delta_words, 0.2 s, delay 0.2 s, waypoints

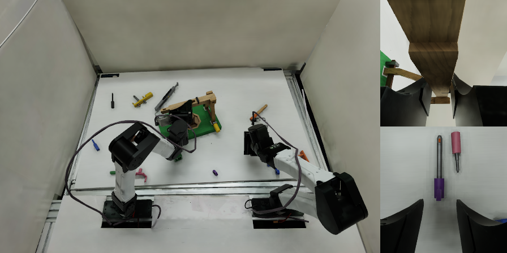R 252 904 444, 1 75 66, 100 0 -1, 46. L -31 794 611, -5 0 100, 0 -100 0, 24. Camera 964, -2 85 53, 100 3 0

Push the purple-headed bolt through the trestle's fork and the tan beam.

R up 1 tipaway 1 open 1 L left 2 down 2 near 1 ccw 1 close 24
